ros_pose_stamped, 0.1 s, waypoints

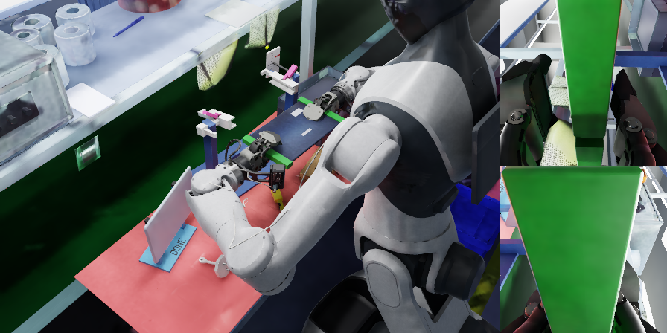R 305 -19 285, -1 100 -1, 1 1 100, 9. L 307 136 286, -4 -100 4, 0 -4 -100, 44. Camera -311 890 1140, 49 -52 -69, -73 -69 0
right_pose: {position: {x: 0.3050, y: -0.0187, z: 0.2847}, orientation: {x: 0.001, y: -0.711, z: -0.703, w: 0.009}}
right_gripper: {position: 0.0087}
left_pose: {position: {x: 0.3068, y: 0.1355, z: 0.2861}, orientation: {x: -0.015, y: -0.691, z: 0.722, w: 0.013}}
left_gripper: {position: 0.0440}

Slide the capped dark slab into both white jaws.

right_pose: {position: {x: 0.3044, y: -0.0189, z: 0.2845}, orientation: {x: 0.001, y: -0.711, z: -0.703, w: 0.010}}
right_gripper: {position: 0.0000}
left_pose: {position: {x: 0.3079, y: 0.1503, z: 0.2852}, orientation: {x: -0.015, y: -0.693, z: 0.721, w: 0.016}}
left_gripper: {position: 0.0438}
